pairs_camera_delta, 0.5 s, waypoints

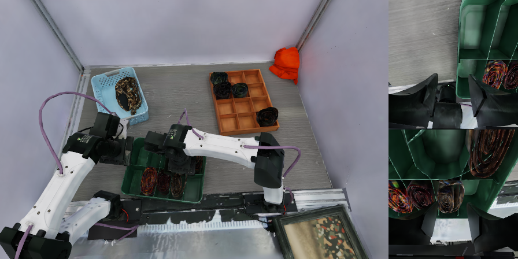R -50 164 771, 2 40 92, 100 8 -6, 55. L -271 114 776, 3 15 99, 99 9 -5, 54. Camera 873, 1 -46 -89

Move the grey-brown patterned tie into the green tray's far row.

R: position x=-12 y=+16 z=-2 rotation rx=+0.9 ry=+0.1 rz=+1.6 grip=+1 | L: position x=+0 y=+0 z=+0 grip=+1
